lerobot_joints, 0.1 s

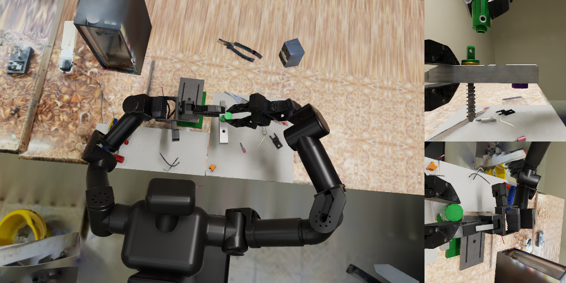R joints 9 -120 -24 -108 -83 11 64, 412 -160 301, 5 77 -64, 100 0 8, 29. L joints -52 27 -42 -90 -27 -43 -30, 466 -125 200, 13 -98 -12, 5 12 -99, 26. Camera -20 -146 1445, 28 3 -96, 13 -99 0
{"right_j1.pos": 9.4, "right_j2.pos": -120.2, "right_j3.pos": -24.5, "right_j4.pos": -108.2, "right_j5.pos": -83.2, "right_j6.pos": 10.7, "right_j7.pos": 64.2, "right_grip.pos": 28, "left_j1.pos": -51.9, "left_j2.pos": 26.7, "left_j3.pos": -42.4, "left_j4.pos": -90.0, "left_j5.pos": -27.5, "left_j6.pos": -42.8, "left_j7.pos": -30.0, "left_grip.pos": 25}

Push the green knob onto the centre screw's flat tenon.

{"right_j1.pos": 10.0, "right_j2.pos": -120.0, "right_j3.pos": -24.5, "right_j4.pos": -108.6, "right_j5.pos": -83.8, "right_j6.pos": 10.5, "right_j7.pos": 63.3, "right_grip.pos": 0, "left_j1.pos": -52.7, "left_j2.pos": 26.4, "left_j3.pos": -43.1, "left_j4.pos": -89.1, "left_j5.pos": -26.5, "left_j6.pos": -44.2, "left_j7.pos": -30.5, "left_grip.pos": 0}
